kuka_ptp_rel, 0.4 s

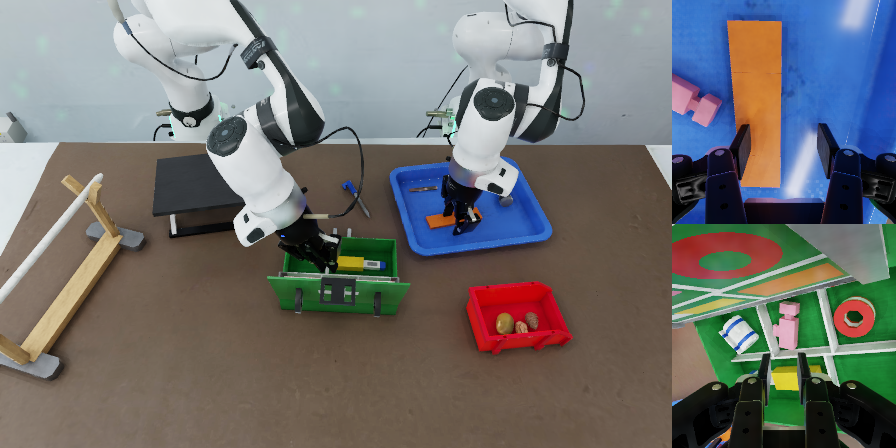R joints 16 19 13 -110 24 145 32, 576 -30 96, 10 43 -90, -33 -83 -44, 24. L joints -10 -4 -16 -147 -1 144 -124, 415 261 20, 0 1 -100, 97 23 0, 54. Camera 1034 -25 847, -60 1 -80, 1 100 1

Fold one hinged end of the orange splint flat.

R: GRIP(24.5)
L: PTP_REL {A1 0.09, A2 -0.01, A3 -0.12, A4 -0.05, A5 0.13, A6 0.00, A7 -0.22}
L: GRIP(54.3)
